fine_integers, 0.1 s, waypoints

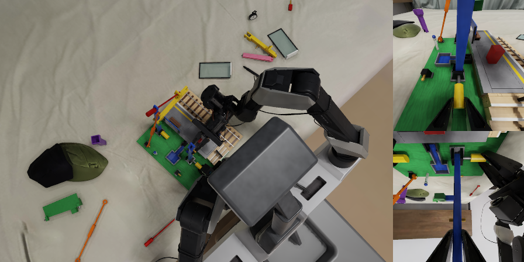R 310 28 174, -9 96 -28, -100 -9 0, 12. L 249 38 32, 63 6 -77, 10 -100 0, 15. Camera 207 104 1060, 15 -14 -98, -67 -74 0
30989,2824,17361,-14925,13601,11182,1182,24859,3778,3160,-29282,-1446,-10478,1452

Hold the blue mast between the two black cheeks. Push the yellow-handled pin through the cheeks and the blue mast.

30985,2818,17353,-14878,13725,11243,0,26125,3945,3142,-29248,-1306,-10636,0
